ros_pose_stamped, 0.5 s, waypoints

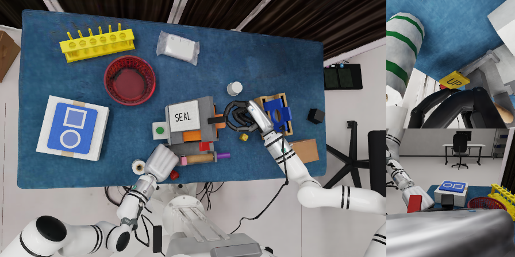R 426 -15 249, -9 97 -21, 100 10 0, 0, tips -7 102 106, -27 105 139, -26 72 85, -38 80 64, -56 81 57. L 280 126 57, -32 -38 -87, 78 -63 -1, 0, tips 18 100 101, 46 109 131, 41 79 83, 54 82 67, 68 86 54. Camera 348 258 949, 6 -25 -97, 0 -97 25
right_pose: {position: {x: 0.4263, y: -0.0147, z: 0.2491}, orientation: {x: -0.524, y: -0.576, z: -0.421, w: 0.466}}
right_gripper: {position: 0.0000}
right_thumb: {thumb_x: -0.0067, thumb_y: 0.1023, thumb_z: 0.1063}
right_index: {index_x: -0.0272, index_y: 0.1047, index_z: 0.1394}
right_middle: {middle_x: -0.0259, middle_y: 0.0716, middle_z: 0.0854}
right_ring: {ring_x: -0.0376, ring_y: 0.0799, ring_z: 0.0644}
right_little: {little_x: -0.0558, little_y: 0.0810, little_z: 0.0570}
left_pose: {position: {x: 0.2797, y: 0.1261, z: 0.0572}, orientation: {x: 0.872, y: 0.415, z: -0.234, w: 0.108}}
left_gripper: {position: 0.0000}
left_thumb: {thumb_x: 0.0179, thumb_y: 0.0997, thumb_z: 0.1007}
left_index: {index_x: 0.0457, index_y: 0.1094, index_z: 0.1313}
left_middle: {middle_x: 0.0405, middle_y: 0.0791, middle_z: 0.0830}
left_ring: {ring_x: 0.0537, ring_y: 0.0816, ring_z: 0.0668}
left_little: {little_x: 0.0680, little_y: 0.0855, little_z: 0.0543}

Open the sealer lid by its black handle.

right_pose: {position: {x: 0.4186, y: 0.0615, z: 0.2872}, orientation: {x: -0.536, y: -0.594, z: -0.404, w: 0.444}}
right_index: {index_x: -0.0272, index_y: 0.1046, index_z: 0.1393}
left_pose: {position: {x: 0.2796, y: 0.1260, z: 0.0572}, orientation: {x: 0.872, y: 0.416, z: -0.233, w: 0.108}}
left_thumb: {thumb_x: 0.0180, thumb_y: 0.0997, thumb_z: 0.1008}
left_index: {index_x: 0.0457, index_y: 0.1092, index_z: 0.1312}
